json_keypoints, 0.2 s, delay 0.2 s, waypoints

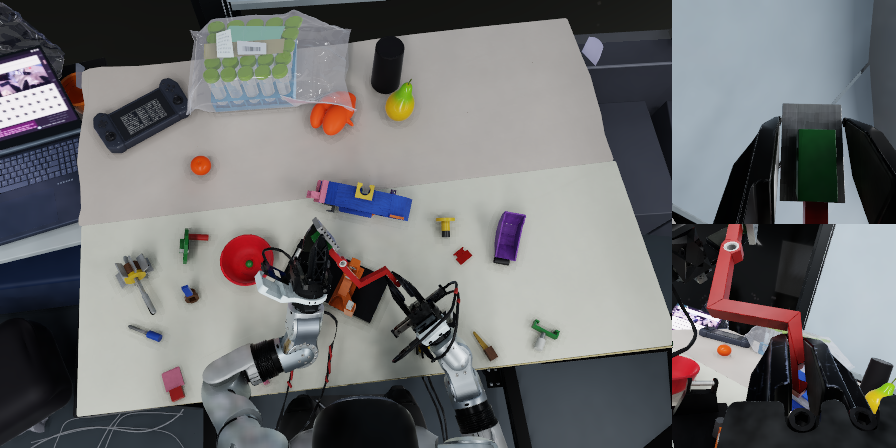R 284 -61 186, 71 62 34, 55 -79 28, 8. L 327 63 287, 67 -16 72, -73 -26 63, 33. Camera 64 33 1021, 36 0 -93, -1 -100 -1
{"right": {"points": [198.7, -134.7, 145.2, 276.4, -50.0, 182.5, 291.5, -71.7, 190.1]}, "left": {"points": [246.4, 82.5, 200.8, 307.7, 56.0, 303.9, 346.5, 69.9, 270.8]}}

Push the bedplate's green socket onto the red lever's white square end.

{"right": {"points": [198.5, -134.1, 144.4, 278.3, -52.7, 183.0, 289.3, -68.5, 188.4]}, "left": {"points": [246.2, 80.6, 199.8, 302.0, 51.6, 307.5, 351.8, 70.3, 265.4]}}
